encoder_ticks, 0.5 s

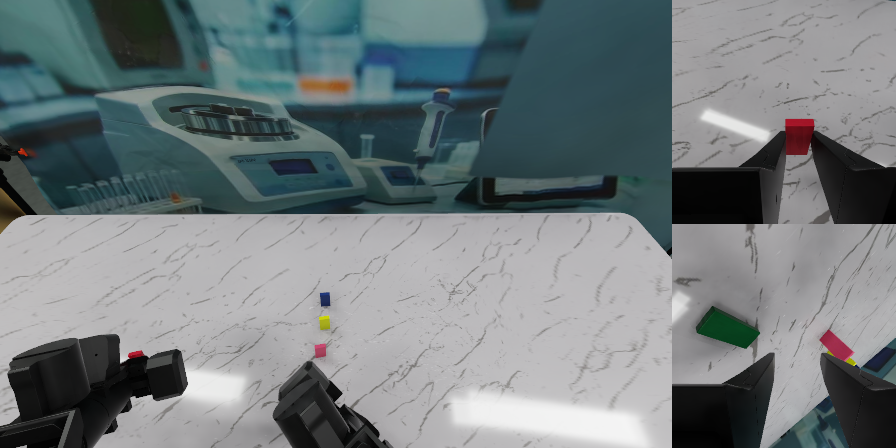R joints 42 97 51 -9 21 -100, 338 -6 51, 63 9 -77, 52 68 51, 35. L joints 14 87 41 4 0 0, 386 318 79, 72 18 -67, 24 -97 0, 17. Camera 182 -11 619, 69 1 -72, 1 -100 -1
2521,3155,2632,1940,2284,909,35,2204,3038,2514,2093,2046,2047,17

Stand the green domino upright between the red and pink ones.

2531,3124,2634,1844,2283,632,36,2204,3038,2514,2093,2046,2047,13
